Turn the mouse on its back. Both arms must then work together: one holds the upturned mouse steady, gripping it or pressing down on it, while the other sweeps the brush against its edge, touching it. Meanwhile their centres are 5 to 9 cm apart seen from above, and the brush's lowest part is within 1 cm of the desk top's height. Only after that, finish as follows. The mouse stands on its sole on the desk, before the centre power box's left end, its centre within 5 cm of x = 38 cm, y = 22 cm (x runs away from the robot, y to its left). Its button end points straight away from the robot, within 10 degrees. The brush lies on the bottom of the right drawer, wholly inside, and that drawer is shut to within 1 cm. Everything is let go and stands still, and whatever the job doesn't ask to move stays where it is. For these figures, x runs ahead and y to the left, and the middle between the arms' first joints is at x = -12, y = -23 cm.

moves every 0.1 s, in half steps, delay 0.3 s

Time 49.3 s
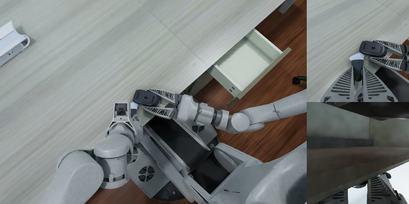C574 R492696309404493527473500404058e642656290 L478691291501590544600499499024e439596184

R503512497 L500500500
R503512497 L500500500
R503512497
R503512497
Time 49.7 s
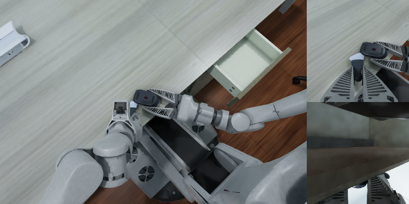C574 R492696309404493527473500404058e642656290 L478691292501590544600500499024e439596185

R503512497
R503512497
R503512497
R503512497
R503512497
R503512497
R503512497
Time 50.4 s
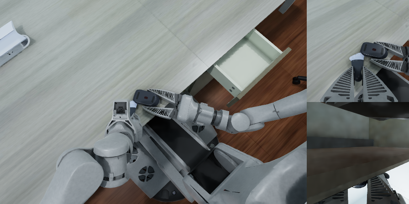C574 R492696309404493527473500404058e642656290 L478691292500590544600500500024e439595185

R503512497
R503512497 L499472486499502499490
R503512497 L497444470
R503512497 L527422497493518505490
R503512497 L567414524488534505490
R503512497 L590412567488546508490
R503512497 L593416585489546509490e503390692
R503512497 L603434594499540507490
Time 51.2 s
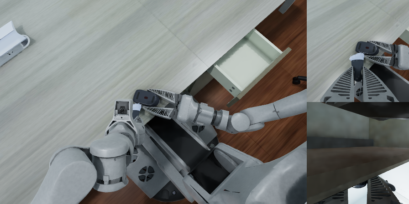C574 R492696309404493527473500404058e642656290 L482683288503592540600498496024e438592184

R503512497 L621466586507534501490
R503512497 L634504566510528495490
R503512497 L637520560512522492490e534510594
R503512497 L641526555512520489490e538512587
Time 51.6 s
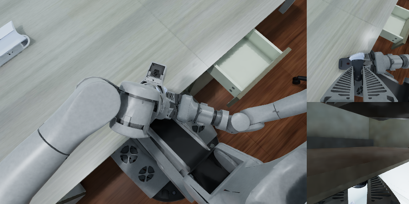C574 R492696309404493527473500404058e642656290 L504669302512594531594499466024e438578221

R503512497 L638520558515520489490
R504512498 L638522558515520489490
R504512498 L641528552512520489490e556534582
R503512497 L642528551512520489490e564528578
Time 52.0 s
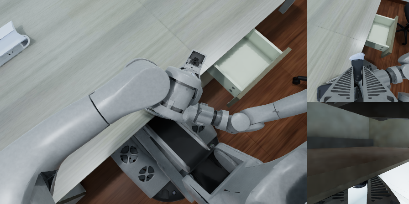C574 R492696309404493527473500404058e642656290 L530672315521590537588499452024e445581240

R503512497 L639522554512520489490
R503512497 L636530554512520489490
R504512498 L635538553511518491490
R504512498 L615568548505512494490
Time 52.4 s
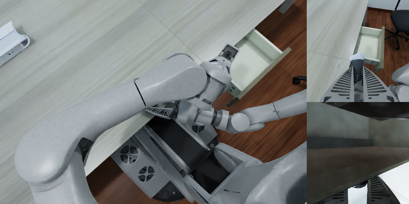C574 R492696309404493527473500404058e642656290 L556677327532585543581500441024e456588256

R503512497 L594596548501506496490e580580539
R503512497 L576614546e580588528
R503512497 L570626535
R504512498 L554632527
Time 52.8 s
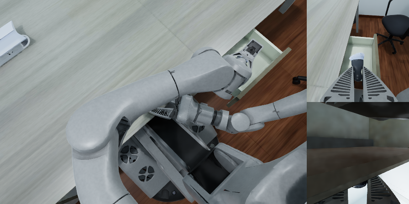C574 R492696309404493527473500404058e642656290 L577685338539580545575501433024e469596266

R504512498 L541632523
R503512497 L523592510e541560493
R503512497 L514548502e518544489
R503512497 L505524491
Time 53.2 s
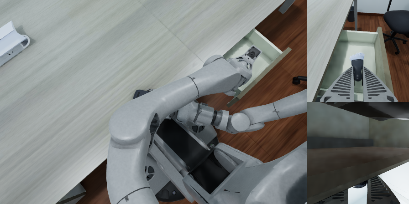C574 R492696309404493527473500404058e642656290 L590713348540580545574500433024e486612271

R504512498 L498512493
R504512498 L497506497
R503512497 L496506499
R503512497 L496506499
